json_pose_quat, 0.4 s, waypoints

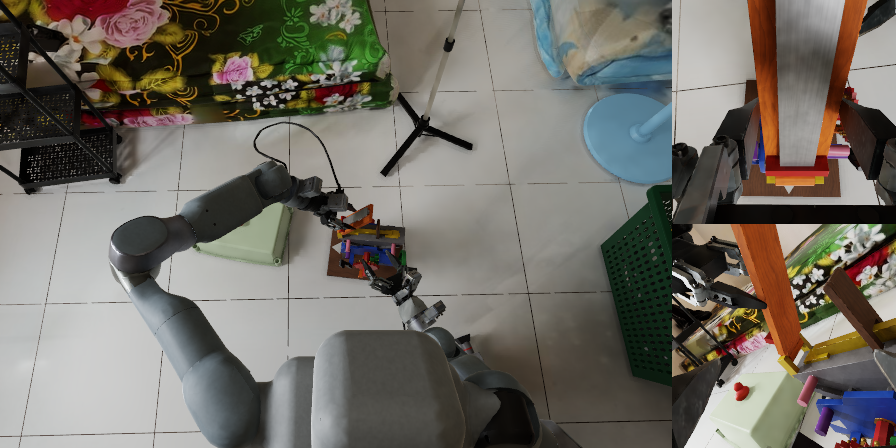R 383 -61 290, 85 52 -7, 40 -73 -55, 100. L 477 -3 321, -8 -70 -71, -99 10 0, 50. Camera 59 51 1515, 32 0 -95, 0 -100 0
{"right": {"position": [0.383, -0.061, 0.290], "rotation": [0.367, -0.732, 0.015, -0.574], "gripper": 0.100}, "left": {"position": [0.477, -0.003, 0.321], "rotation": [0.285, 0.619, -0.686, 0.255], "gripper": 0.050}}

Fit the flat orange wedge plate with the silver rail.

{"right": {"rotation": [0.367, -0.733, 0.015, -0.573], "gripper": 0.101}, "left": {"position": [0.474, -0.023, 0.308], "rotation": [0.190, 0.645, -0.719, 0.174], "gripper": 0.036}}
